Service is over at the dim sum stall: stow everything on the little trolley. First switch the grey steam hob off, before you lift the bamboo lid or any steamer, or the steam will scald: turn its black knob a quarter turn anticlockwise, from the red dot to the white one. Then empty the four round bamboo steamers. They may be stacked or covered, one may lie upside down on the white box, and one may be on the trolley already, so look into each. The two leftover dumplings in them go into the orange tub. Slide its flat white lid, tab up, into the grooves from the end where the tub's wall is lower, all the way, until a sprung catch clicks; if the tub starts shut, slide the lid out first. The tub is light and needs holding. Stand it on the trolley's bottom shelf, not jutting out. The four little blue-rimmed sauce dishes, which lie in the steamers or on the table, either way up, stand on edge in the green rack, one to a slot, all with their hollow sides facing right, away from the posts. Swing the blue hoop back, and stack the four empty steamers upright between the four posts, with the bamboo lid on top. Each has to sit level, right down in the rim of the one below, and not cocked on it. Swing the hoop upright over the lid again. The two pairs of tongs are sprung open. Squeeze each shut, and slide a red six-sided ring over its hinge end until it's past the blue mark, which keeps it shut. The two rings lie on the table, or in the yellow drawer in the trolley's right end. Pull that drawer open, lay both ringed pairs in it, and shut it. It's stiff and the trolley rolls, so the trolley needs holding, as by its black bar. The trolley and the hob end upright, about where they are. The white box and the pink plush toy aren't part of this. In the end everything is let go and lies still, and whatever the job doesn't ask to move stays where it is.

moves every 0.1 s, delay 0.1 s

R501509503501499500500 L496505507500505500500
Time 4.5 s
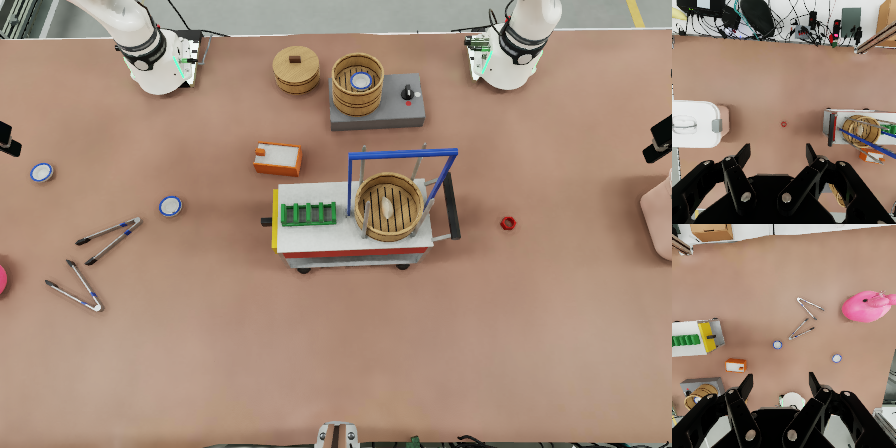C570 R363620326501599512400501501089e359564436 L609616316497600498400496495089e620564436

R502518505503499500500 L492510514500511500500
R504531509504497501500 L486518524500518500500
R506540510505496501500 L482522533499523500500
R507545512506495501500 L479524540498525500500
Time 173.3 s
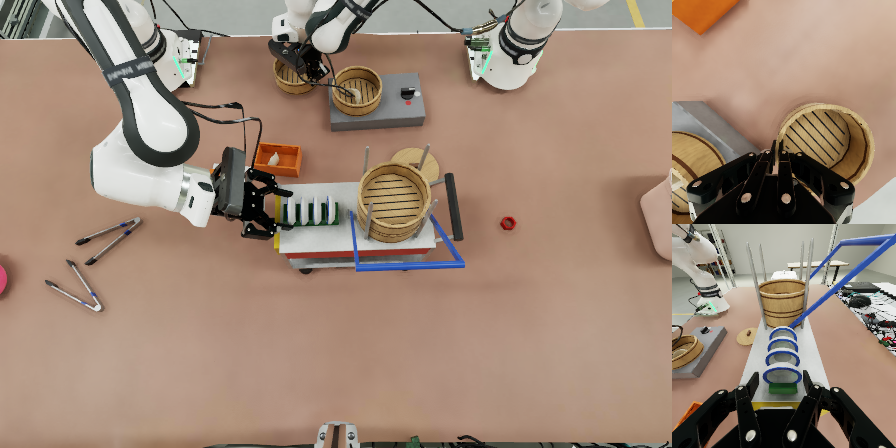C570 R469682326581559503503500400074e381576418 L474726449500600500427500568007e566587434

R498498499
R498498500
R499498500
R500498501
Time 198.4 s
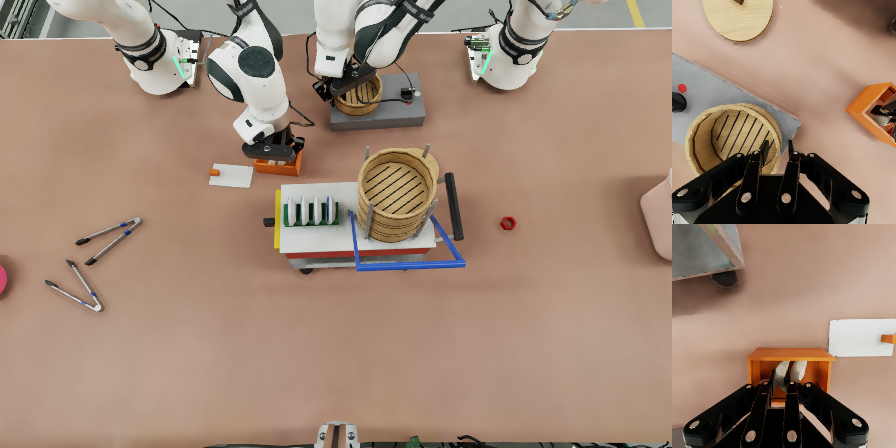C570 R454728386499600501400499510020e393574433 L492715423500600500415500447035e585575430

R509510497
R509508497
R509508497
R509508497
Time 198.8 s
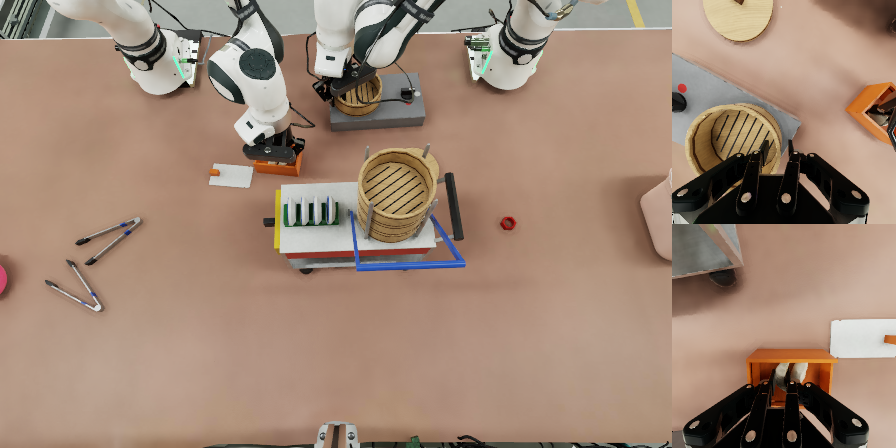C570 R454729385499600500401499510020e394575433 L492715423500600500415500447035e585575430

R508507498
R506506499
R504504499
hold
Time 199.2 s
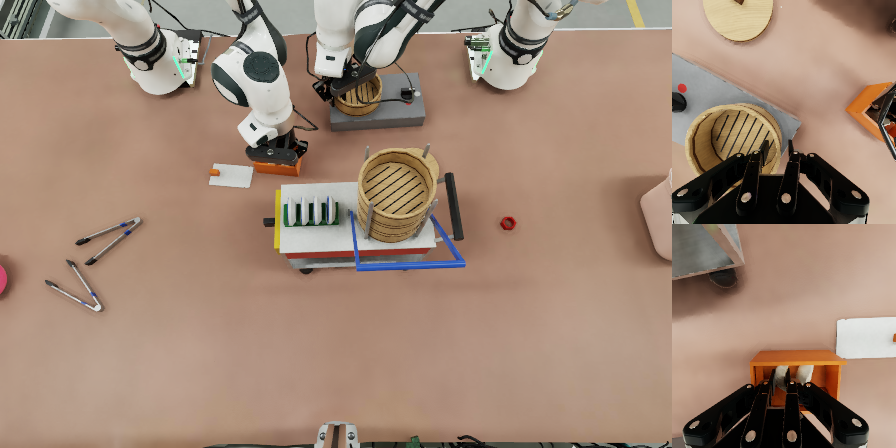C570 R456730385500600500401500512020e396576432 L492715423500600500415500447036e585575430

hold
R498499500
R498499500
R498499500
R498499500
R498499500
R498499500
R498499500
R498499500
R498499500500500500514 L500500500500501499464
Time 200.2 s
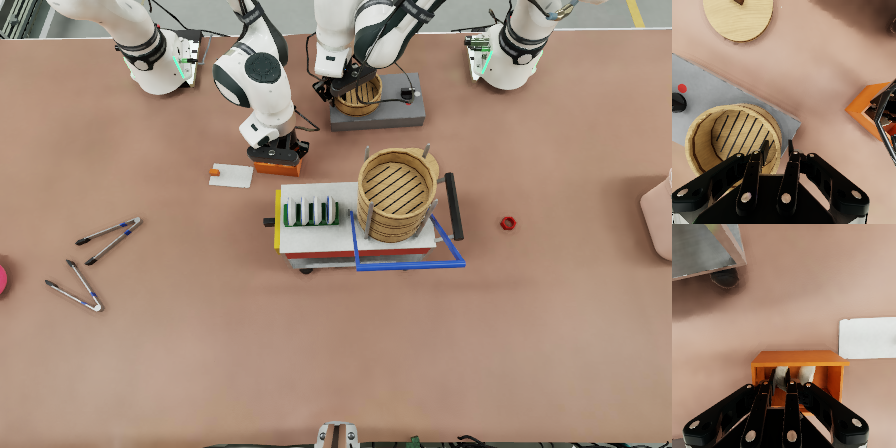C570 R456731385500600500401500512020e396576431 L492715423500600500415500447036e585575430

R498499500500500500507 L500500500500501499464
R498499501500500500507 L500500500500501499465
R498499501 L500500500500500499482
R499499501 L500500500501500499492
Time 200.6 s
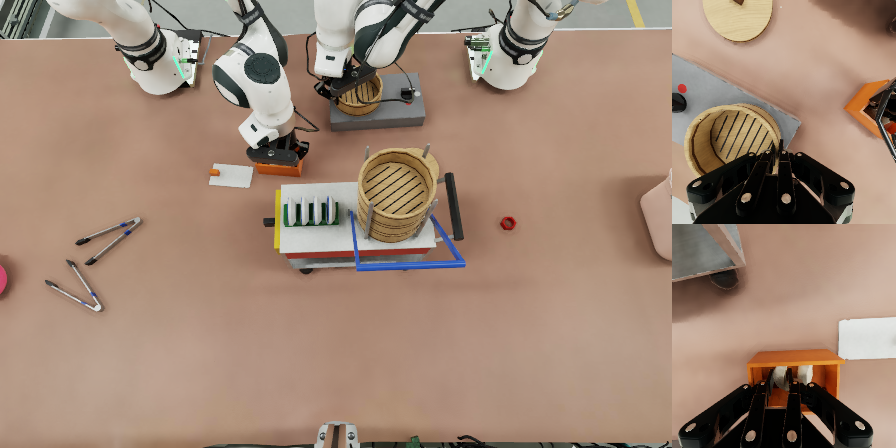C570 R456731384500600500401500513027e396576431 L492715423500600500415500448007e585575430

R498499501 L500500500501500499492
R498499501 L500500500501500499492
R498499501
hold
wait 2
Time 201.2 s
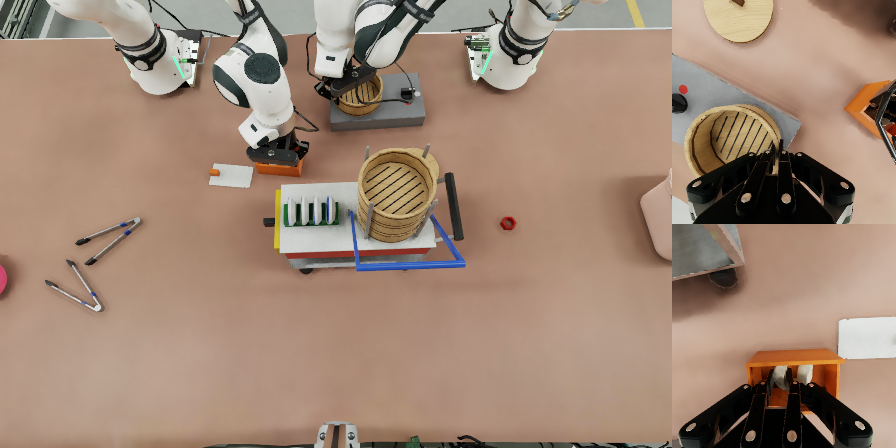C570 R456731385500600500401500513027e396576431 L493715423500600500415500448007e585575430

hold
hold
R500490500 L499491501
R500482500 L499481501
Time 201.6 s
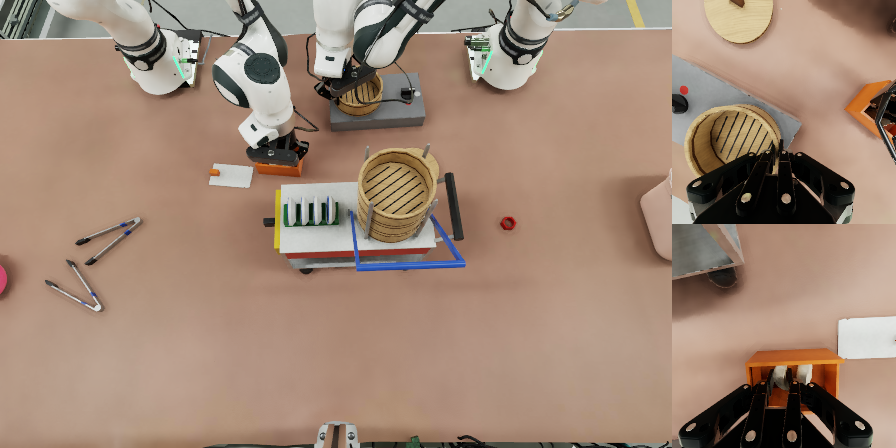C570 R456731385500600500401500513027e396576432 L493715423501600500415501448007e585575430

R500468500 L502462498500503500492
R498456501 L506445493498507500492
R497458501 L513437487496511499492
R496464502 L519436483494514499492
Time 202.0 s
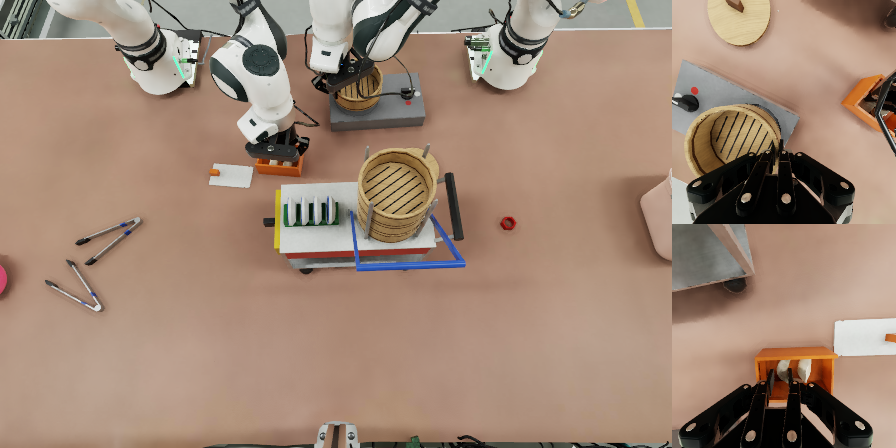C570 R457724384500600500401500512027e392574434 L492707423502600504412504452007e588573432

R495474502 L522443482493515498492
R495486502 L523448483494516498492
R496494501 L522452483494516498492
R497498501 L521455484495515498492
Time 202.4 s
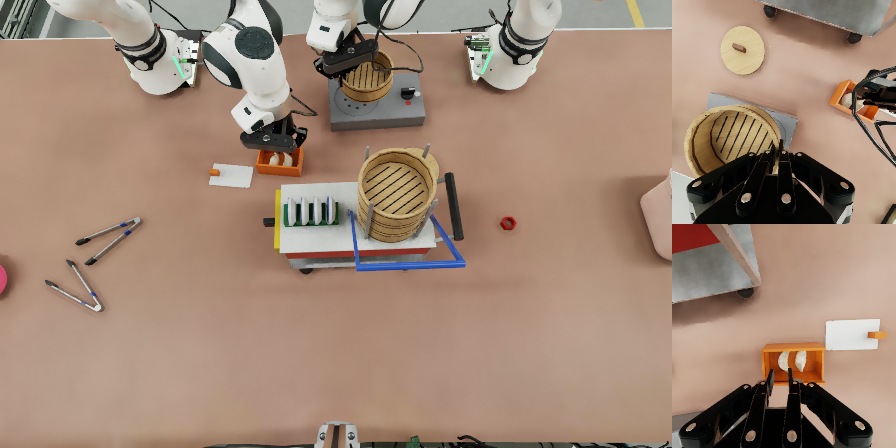C570 R457716385501600500401501512027e387570437 L496691419505600499405505468007e596567441

L519454482495515498492
L517452481495516498492
L514455481496515499492
L512454479496515499492
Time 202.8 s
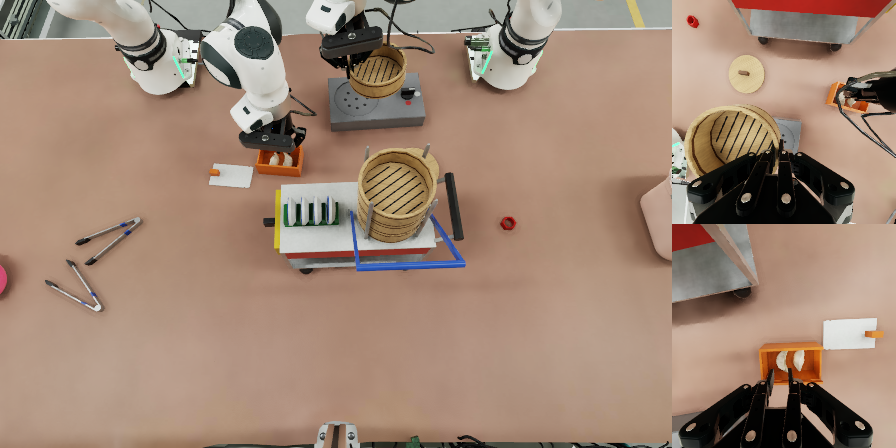C570 R456716385500600500401500512027e387570438 L501679414508600496401507486007e601564449

R502499500 L511453476496516499492
R502499500 L510457476496515499492
R502499500 L507457473497515499492
R502499500 L506456471497516499492
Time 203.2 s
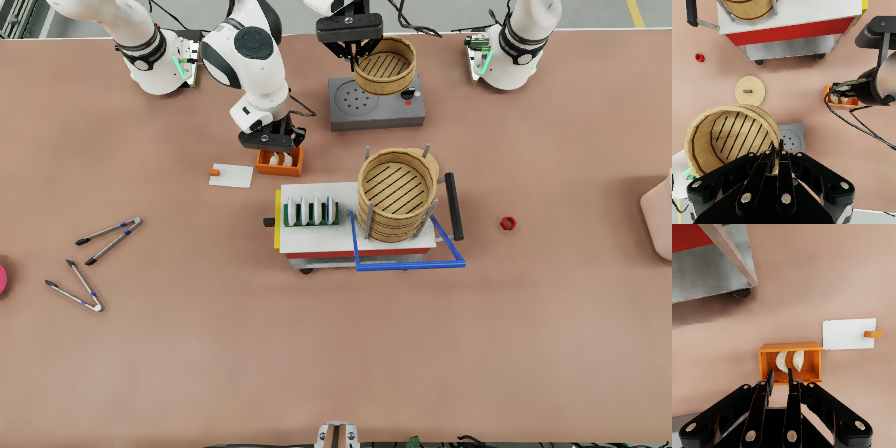C570 R455716385500600500401500513027e387570438 L503668409509599492401510503007e604563454

L504460473498515499492
L503459469497515500492
L502459467497516499492
L503462468496515499492
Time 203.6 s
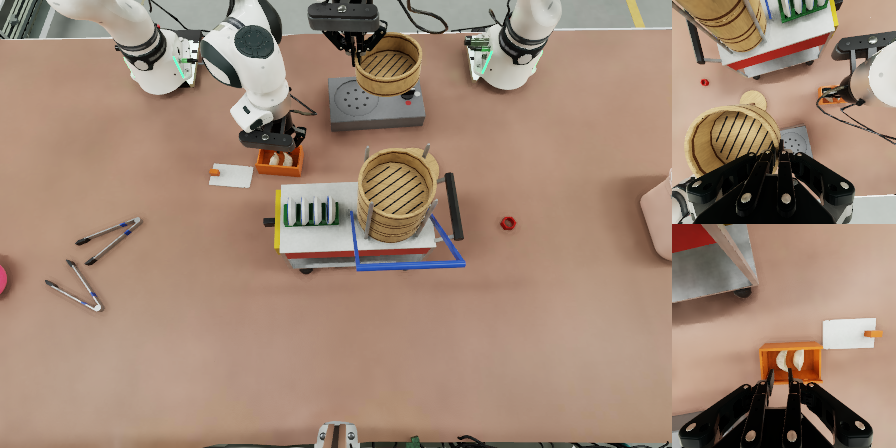C570 R456715385500600500401500512027e386570438 L504657402509599491403511521007e605563454

L504461465495516499492
L505459462495517499492
L506462464495516499492
L508461463494516498492
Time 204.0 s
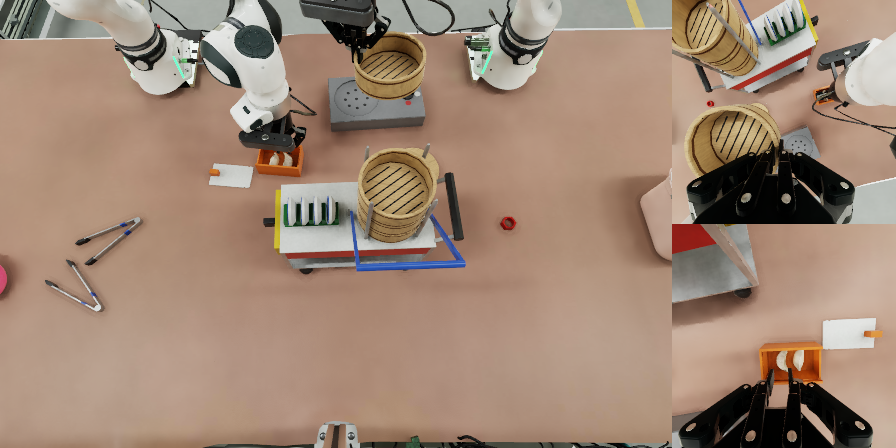C570 R456715385500600500401500512027e386570438 L504647394508599489408511538007e606563453

L510460462494517498492
L509463465494515498492
L511461463494516498492
L513460462493517498492
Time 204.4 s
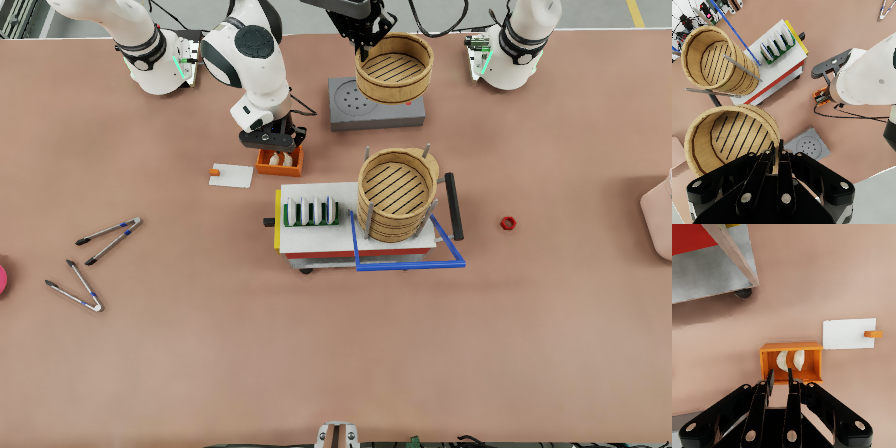C570 R456715385500600500401500512027e386570438 L505638386507599487417513554007e606563452

L512464465494515498492
L514465462493516498492
L515466459493518498492
L516469454492520497492
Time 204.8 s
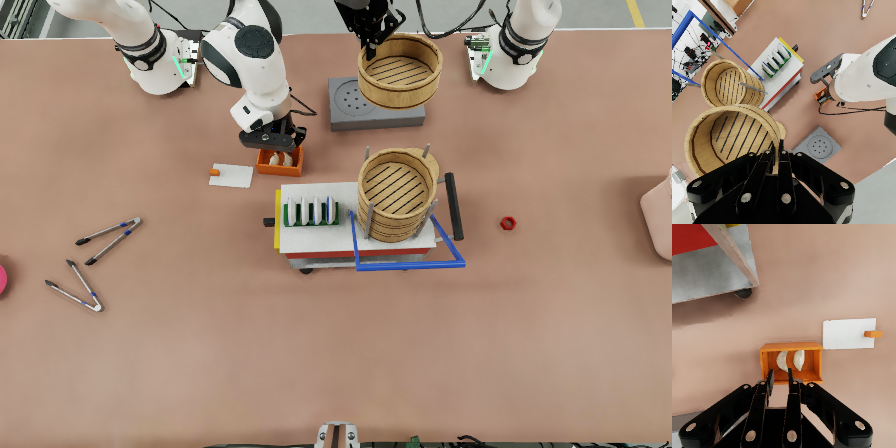C570 R456715385500600500401500512027e386570438 L508629378505598484428515568007e606563451

L517473451492522496492
L517482449492522496492
L515490447492523496492
L511500446491522496492
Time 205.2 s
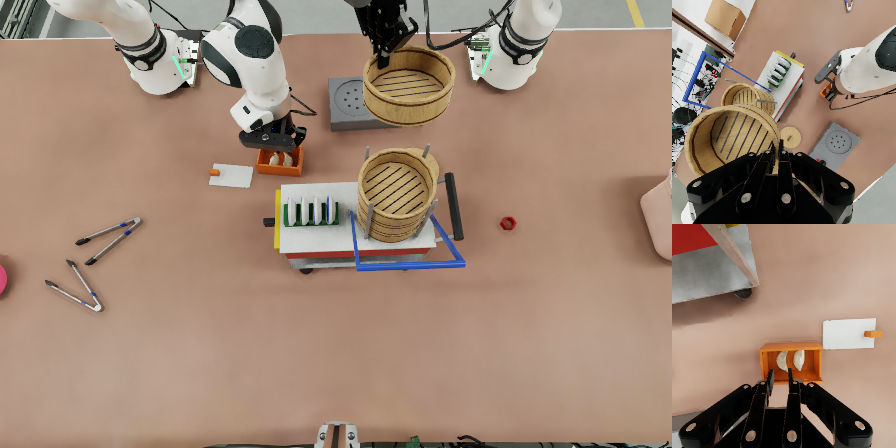C570 R456715385500600500401500512027e386570438 L512623366504598479447520582007e607563450

L508507448491520496492
L504509460492514497492
L503510465493512498492
L504508469493511498492
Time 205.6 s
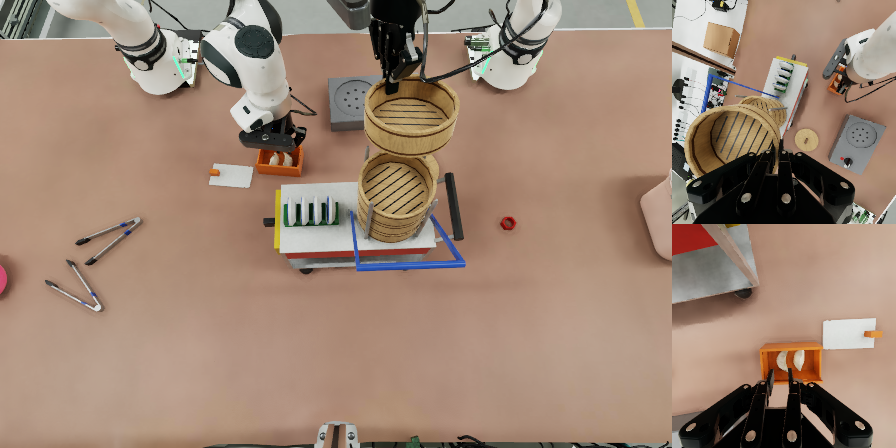C570 R456715385500600500401500512027e386570438 L515625354503597475465525590007e607563447

L505506470492510498492
L506504472492509498492
L505502477493507499492
L505501479493505499492
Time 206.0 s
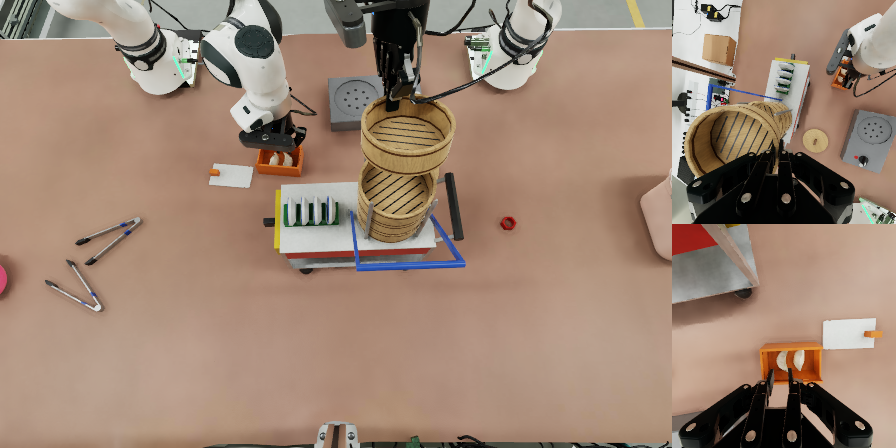C570 R456715385500600500401500512027e386570438 L515628349502596473475527593007e606563445

L504501480493505499492
L504501480494504499492
L504501480494504499492
L504501479494504500492
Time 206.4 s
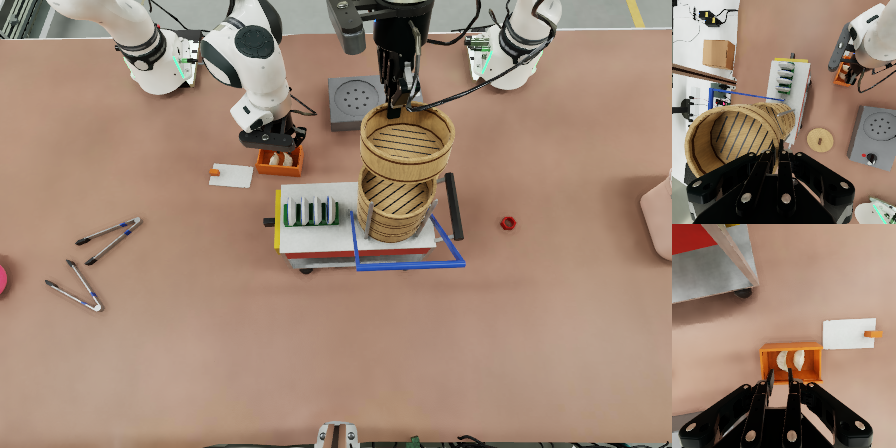C570 R456715385500600500401500512027e387570438 L516629346502596471480529594007e606563444

L504500481494504500492
L503499484494502500492
L503498487494501500492
L502497488494501500492
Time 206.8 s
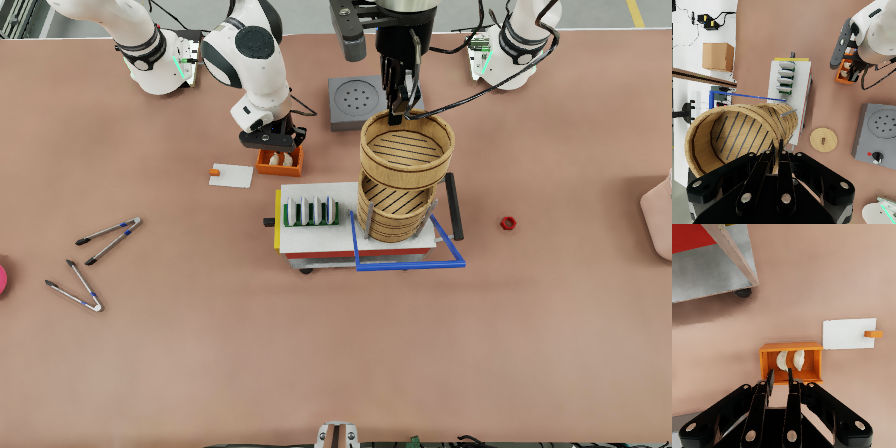C570 R456715385500600500401500512027e387570438 L516630344502596471483529594007e606564443

L502497489494501500492
L502497489494500500492
L502498492496500500492
L502498496
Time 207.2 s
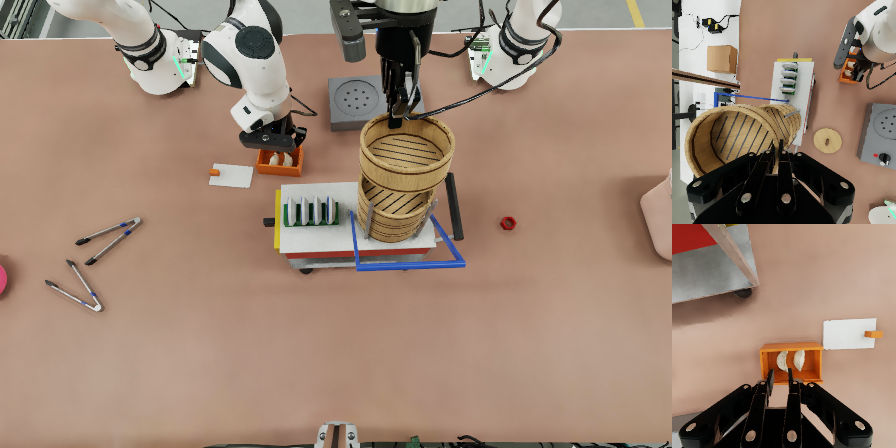C570 R456715385500600500401500512027e387570438 L516630342501595468485532594007e606564443

L502498499
L501498501
L501498502
L501498502
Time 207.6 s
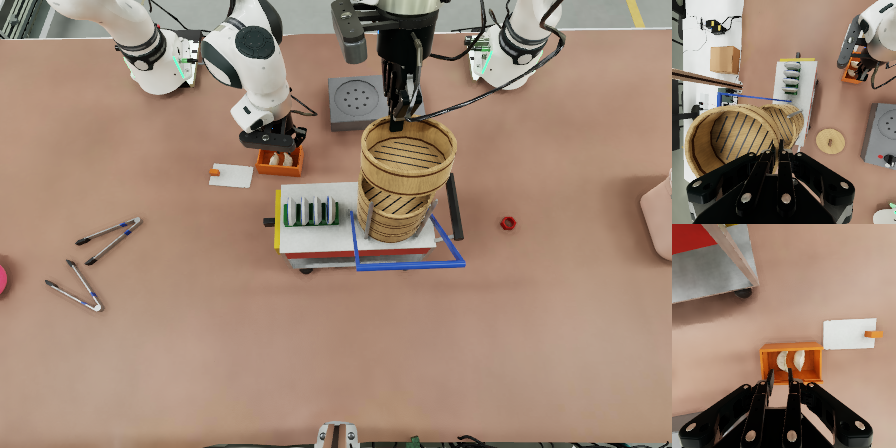C570 R456715385500600500401500512027e387570438 L517630341501594467485533593007e606564443

L501499502
L502499502
L502500501
hold
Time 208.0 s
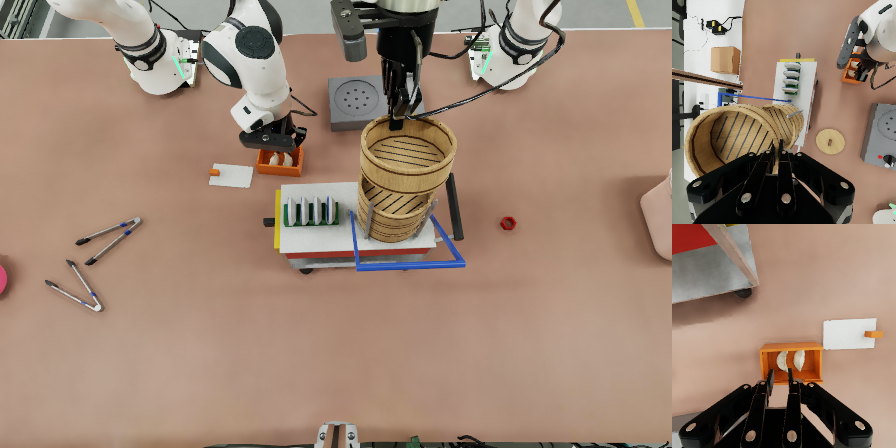C570 R456715385500600500401500512027e387570438 L517629341501594466485533593007e606564444

hold
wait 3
L499507500
L499514500
L499522499
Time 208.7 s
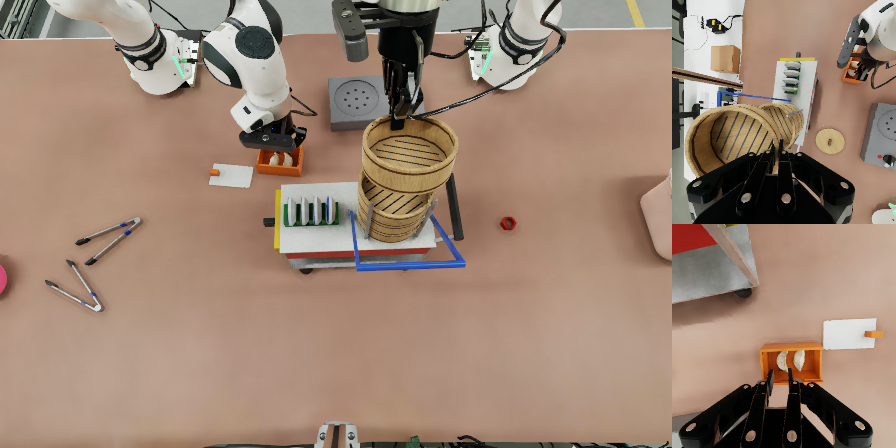C570 R456715385500600500401500512027e387570438 L517630341502594466484533593007e607563444

L499527499
L499526500
L499524502
L498517504
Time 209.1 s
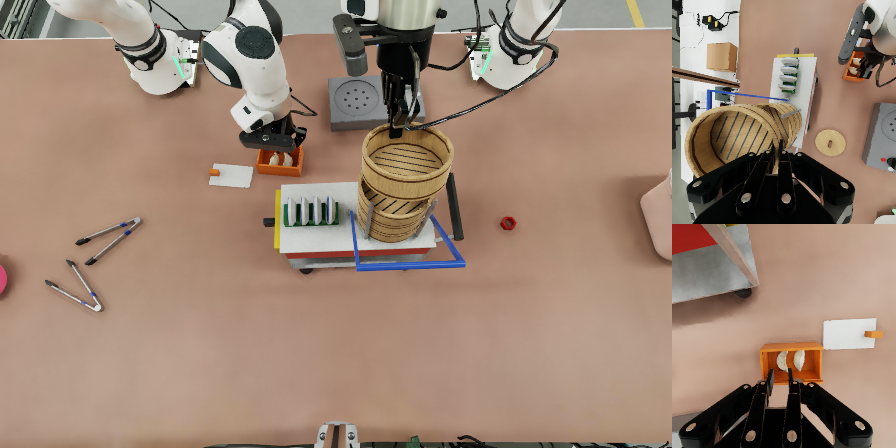C570 R456715385500600500401500512027e387570438 L517637342502594466484534593007e607563444

L498511505
L497506506501500501492
L497503507502500501492
L498500505507500501492
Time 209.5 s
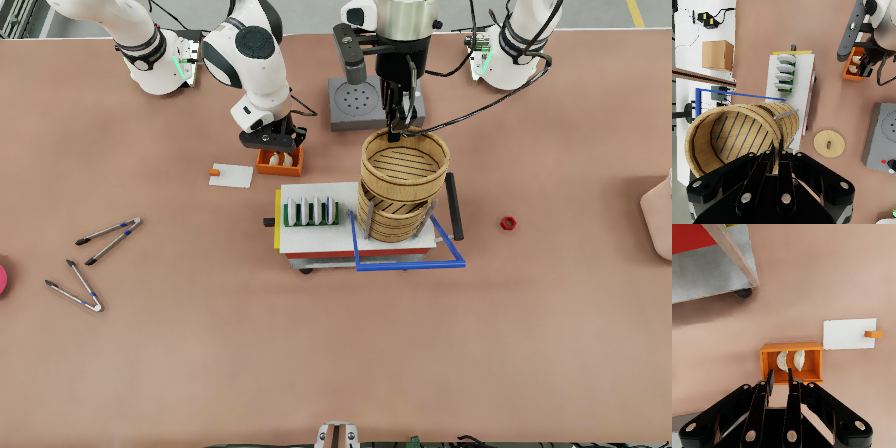C570 R456715385500600500401500512027e387570438 L517641343502594467484533593007e607563444

L498499504512500502492
L498498503517500502492
L496498502520500502492
L494499500522501502492
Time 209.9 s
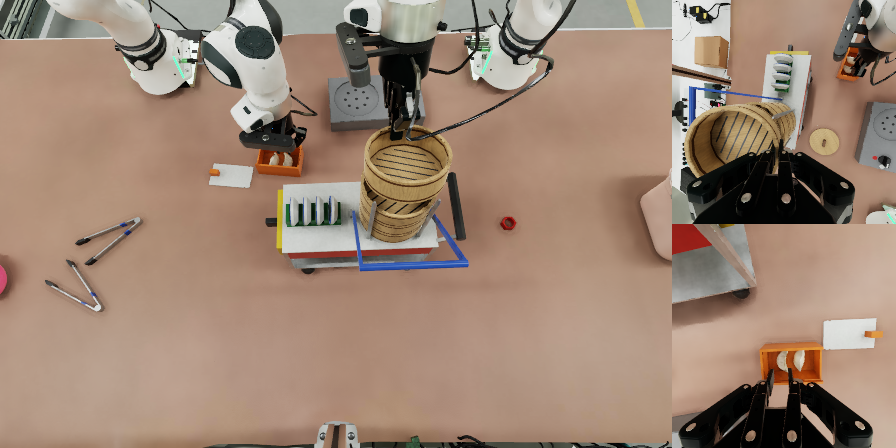C570 R456715385500600500401500512027e387570438 L519641344502596473483527595007e606564443

L490501499523502502492
L487502498522502503492
L486503497520502503492
L486506496515503503492
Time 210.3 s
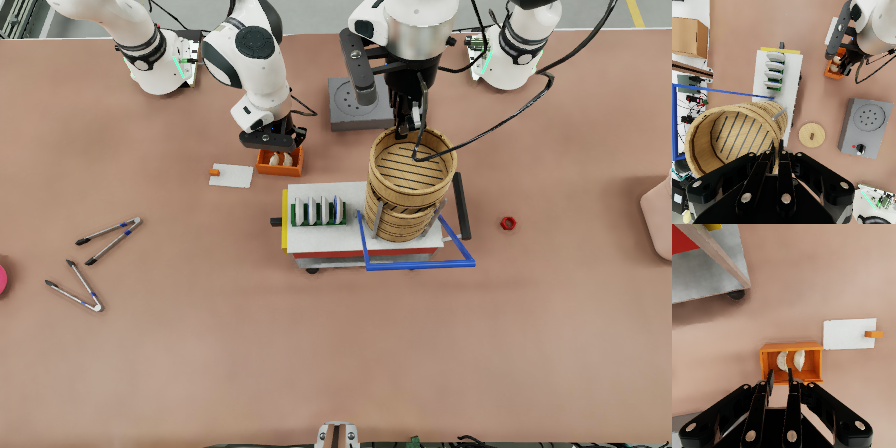C570 R456715385500600500401500512027e387570438 L520640344503599489481511598007e604566436

L486507496511503503492
L487506497508503504492
L489506499506503504492
L489506500506503504492
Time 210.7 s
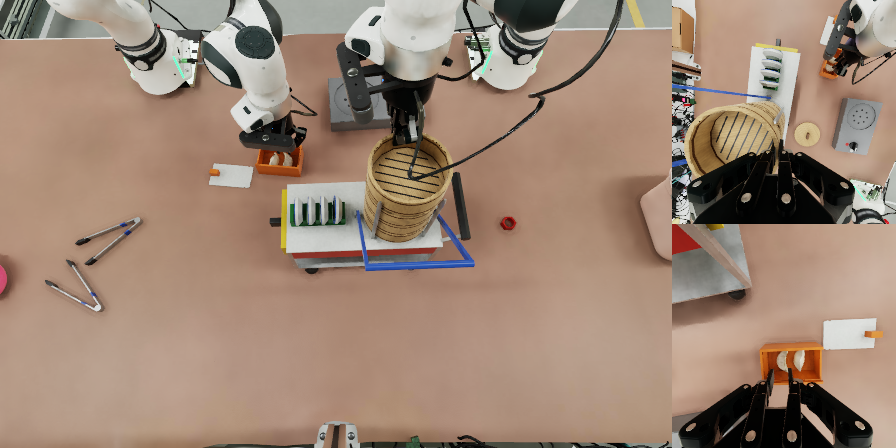C570 R456715385500600500401500512027e387570438 L520643343503600496481505598007e602568431

L490506500505503504492
L490505500505503504492
L490503500505503504492
L490502500505503504492
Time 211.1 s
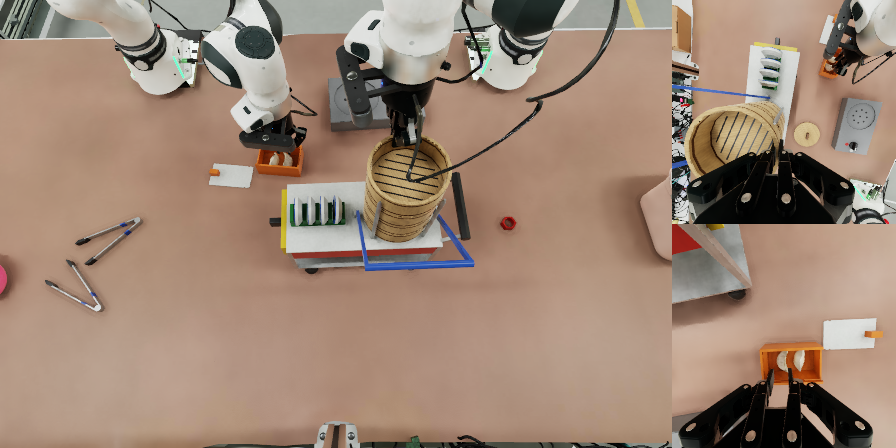C570 R456715385500600500401500512027e387570438 L520644343503600497481504598007e602568430

L490502500505503504492
L490502500505503504492
L490502499504502504492
L492502499503502503492
L494502499
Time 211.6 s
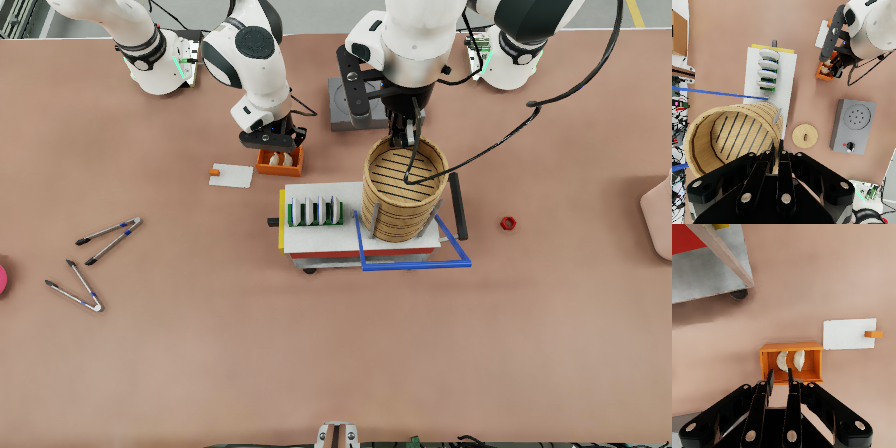C570 R456715385500600500401500513027e387570438 L518644343500600499483501598007e602568429

L497502499
L500503499
L502503499
L502503500
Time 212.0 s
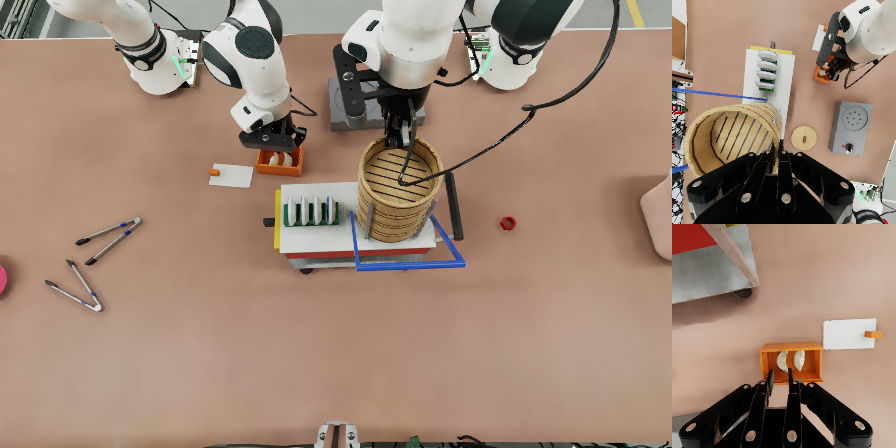C570 R456715385500600500401500513027e387570438 L516643343499600500484500599007e602569428

L502503500
L502503500
L502503500
L502503500
L502503500
L502503500
L502503500500499499519
L502503501500499499519
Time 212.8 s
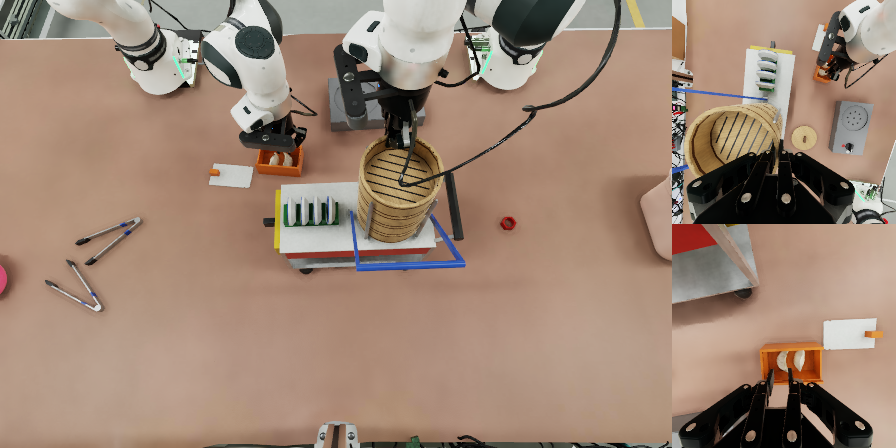C570 R456715385500600500401500512027e387570438 L517643343499600500484499599007e602569428

L502503501500499499519
L501501501500500499509
L500496502
L500492502
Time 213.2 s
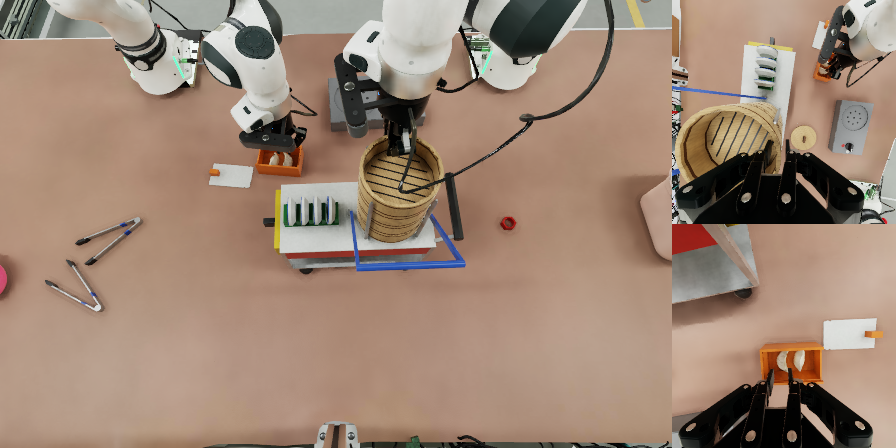C570 R456715385500600500401500512027e387570438 L517646342500600502484498599026e601570426

L500491502
L501492502
L502493501
L502496501
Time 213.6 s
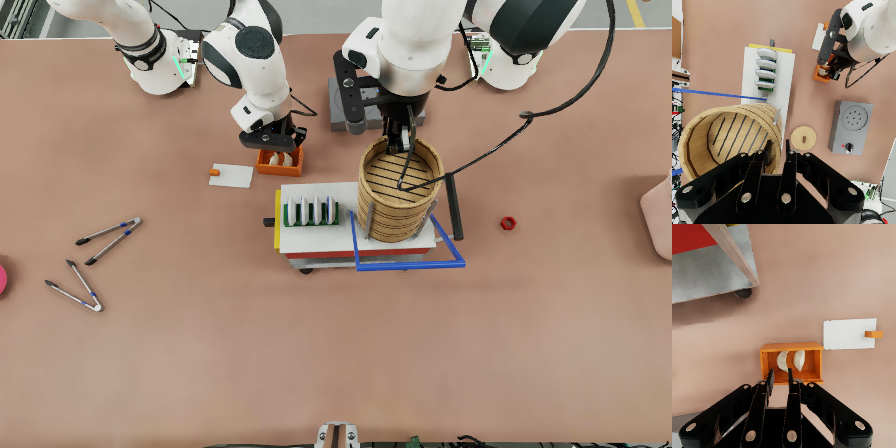C570 R456715385500600500401500512027e387570438 L516645342499600501484498599027e601569427

L502499501
L502493501
L502485501
L504471503
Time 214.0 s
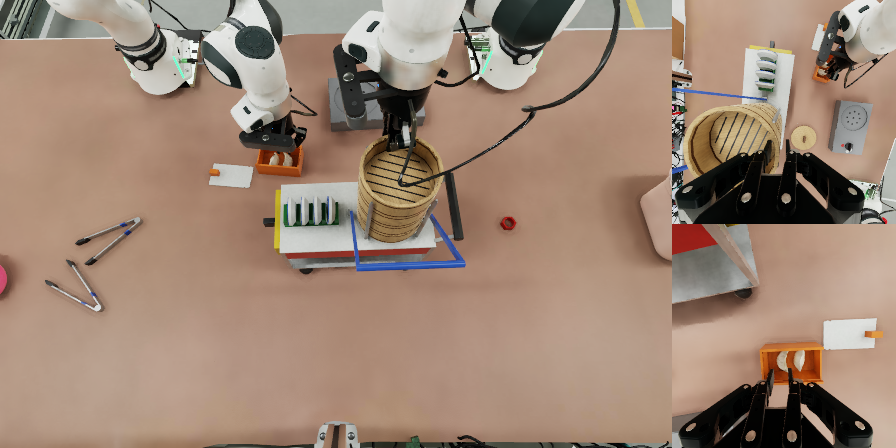C570 R456715385500600500401500512027e387570438 L517643343499600501484499599027e602569428

L506460505499501500500
L509460510499502500500
L511464516499504500500
L514478522500505500500
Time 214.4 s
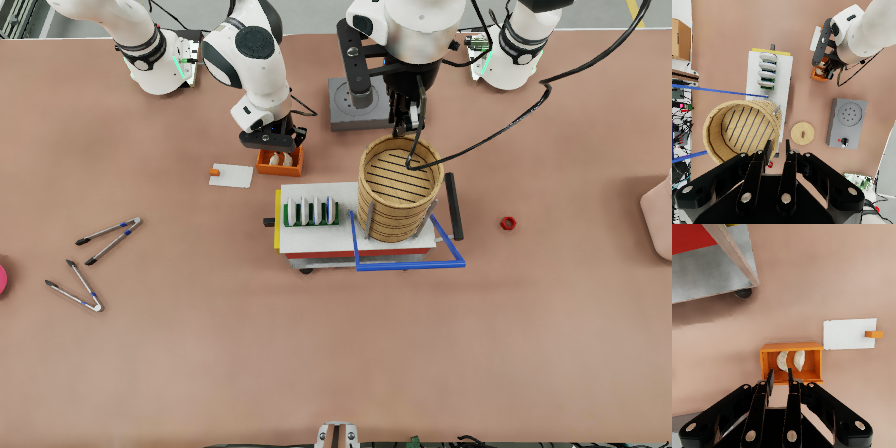C570 R456715385500600500401500512027e387570438 L519633345500600500485500599027e603568431

L516490527501505501500
L518508531502504501513
L521520534503503501513
L523530533502502501513
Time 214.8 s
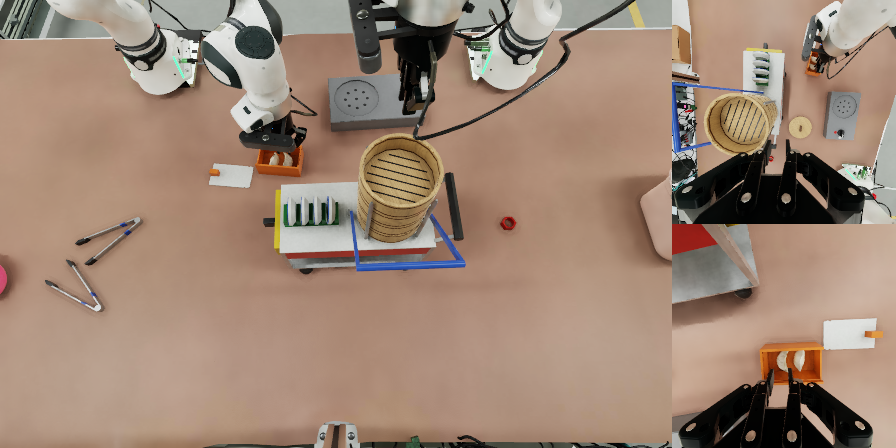C570 R456715385500600500401500512027e387570438 L523628351502600499490501599033e605565438

L522535531501502502500
L522538529501502503500
L522539527500501503500
L522540524500501503500
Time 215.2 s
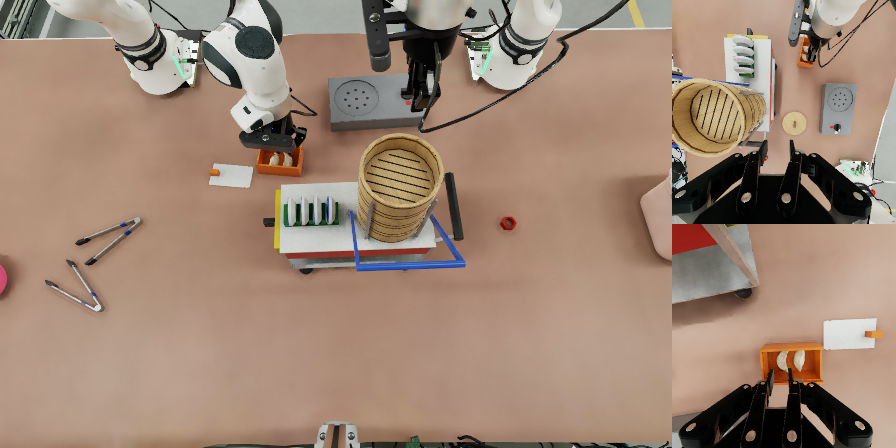C570 R456715385500600500401500512027e387570438 L528637360503600501493499600039e609563446

L520541522500501503500
L518542520500501503500
L517543518500501504500
L515543516500501504500
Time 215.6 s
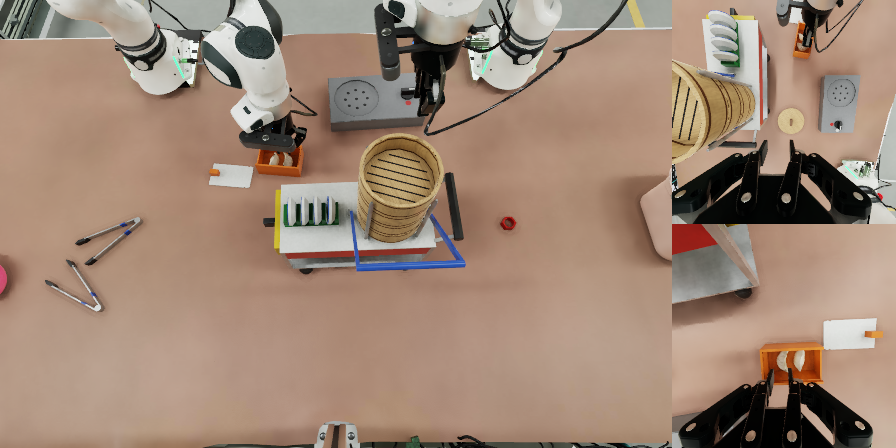C570 R456715385500600500401500512027e387570438 L534649366504600501495499600039e611562453

L514544515500501504500
L512544513500501503500
L510544512500500503500
L508543512500500503500
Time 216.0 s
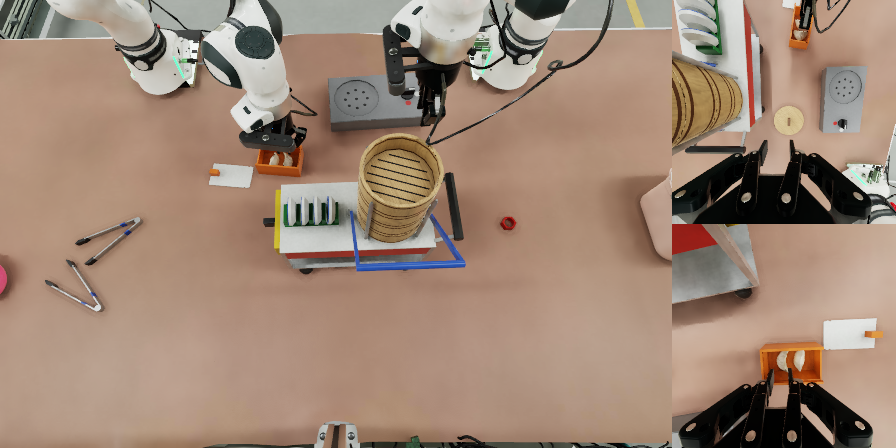C570 R456715385500600500401500512027e387570438 L538662370503600501496499600039e612562456

L507543511500500504500
L505544511500500504500
L504545510500501503500
L503547509500501503500
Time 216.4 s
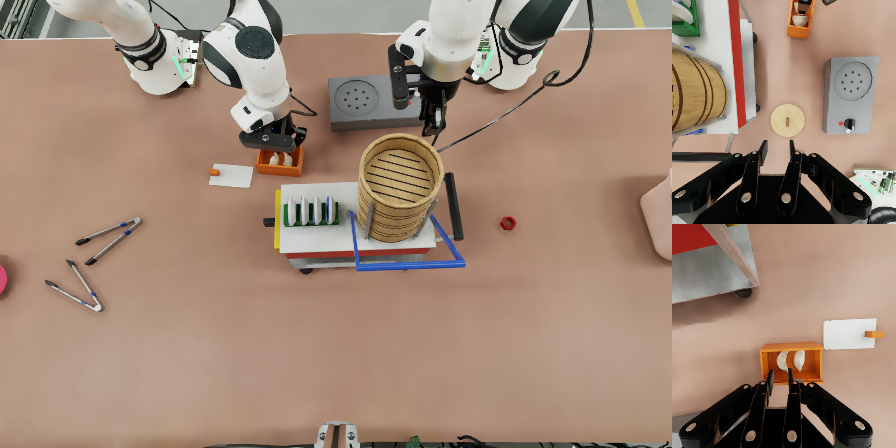C570 R456715385500600500401500512027e387570438 L541675372503600500497500600039e612562456

L501548508
L501550507
L501550506
L501550505
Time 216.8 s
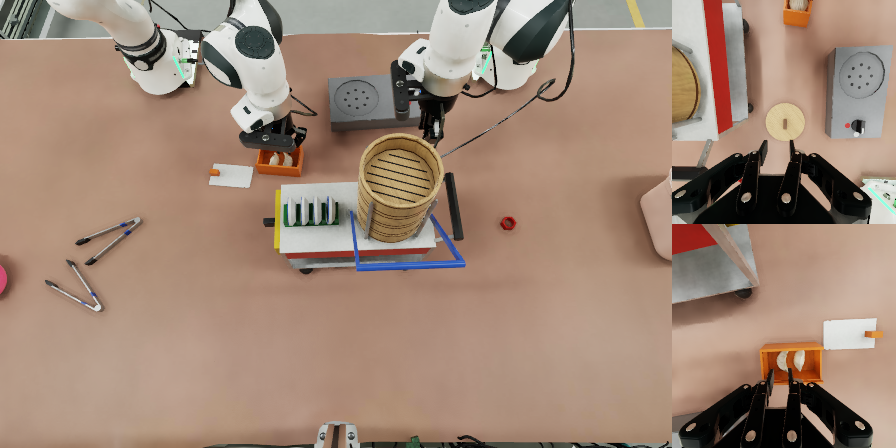C570 R456715385500600500401500512027e387570438 L543688375501600500497500600039e611562453

L502548503
L501537501
L501532501
L501527499
